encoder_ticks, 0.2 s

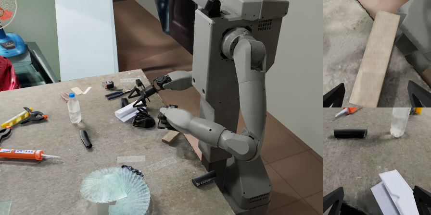R joints 32 -4 -3 125 -4 -27 0, 437 -247 125, 91 1 -41, 1 -100 2, 89. L joints 16 41 -53 -116 -18 16 81, 290 21 85, -35 -44 -83, -79 61 2, 80. Camera 874 1507 1312, -27 -78 -56, -94 33 0
2410,1998,2013,3467,2004,1736,2053,89,2231,2513,1451,730,1840,2225,2974,80

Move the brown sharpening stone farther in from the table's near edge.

2408,1999,2014,3469,2005,1733,2052,89,2271,2494,1402,744,1821,2191,2992,80
